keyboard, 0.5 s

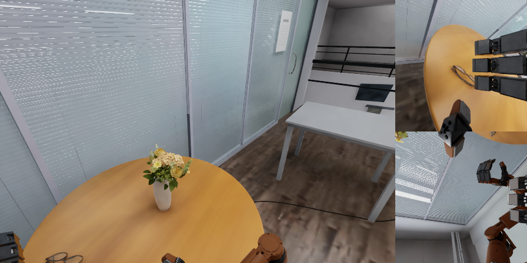R -109 518 242, -54 -50 68, 41 55 73, 114, tips -129 -30 147, -226 -162 111, -203 -194 109, -176 -221 95. L -562 619 267, -13 93 34, 18 -31 93, 41, tips -134 60 128, -137 109 127, -111 134 127, -87 159 115. Base. Head 0 28. Camera 754, -1 46 89, 100 2 0

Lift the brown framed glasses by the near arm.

L> x1 B 25 6 -1.6
